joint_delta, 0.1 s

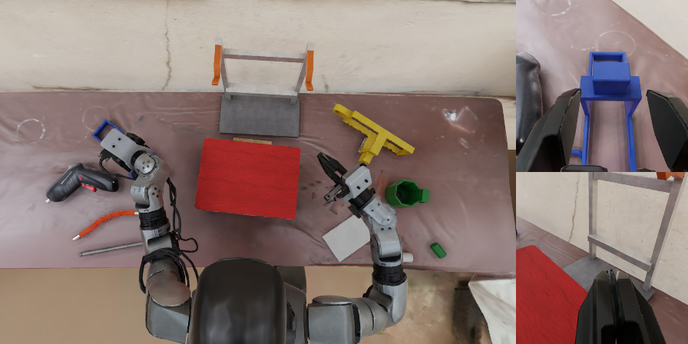R joints -11 -47 -17 -26 48 26 35, 310 -148 219, 73 67 -11, 68 -74 2, 0. L joints -40 25 16 2 -46 42 66, 351 349 109, 48 72 -50, 83 -56 -1, 49. Camera 158 2 860, 17 -1 -98, 4 -100 2

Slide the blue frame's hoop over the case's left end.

L488511496557519469463501
